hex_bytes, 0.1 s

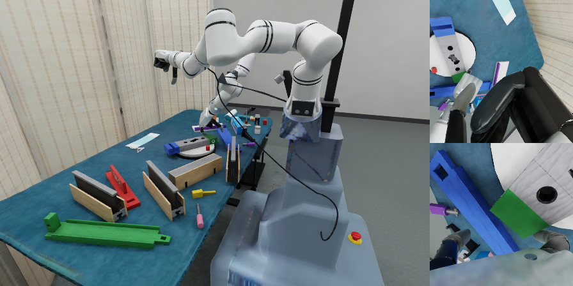R -4 415 1091, 46 87 20, -85 37 36, 86, tips -5 74 141, -12 148 152, -15 87 76, -34 79 72, -51 80 66. L -196 118 997, -5 81 58, -43 -54 72, 76, tips 5 76 139, 18 144 151, 21 87 84, 37 78 73, 54 80 67. Camera 486, 0 40 92, 100 1 0

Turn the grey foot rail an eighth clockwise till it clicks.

80C7ED8028008008001E2800800800800800800800800800800800800800800800800800800800800800361800800800800800800800800800800800800800800800
